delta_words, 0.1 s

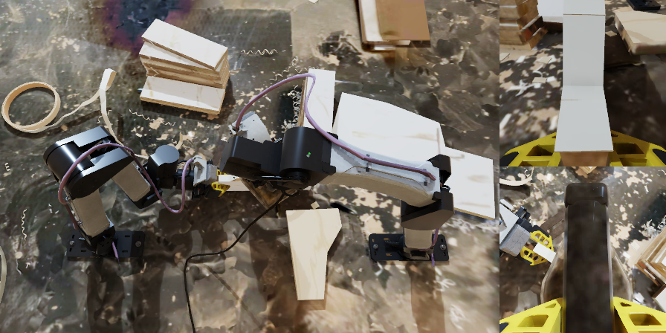R 11 690 316, -22 82 53, 84 -13 54, 26. L -75 919 342, 96 29 1, 1 1 -100, 16. Camera 962, -1 92 39, 100 1 0

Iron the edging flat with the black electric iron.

R left 22 up 10 away 3 tipleft 7 close 26 L right 0 tipaway 0 close 16
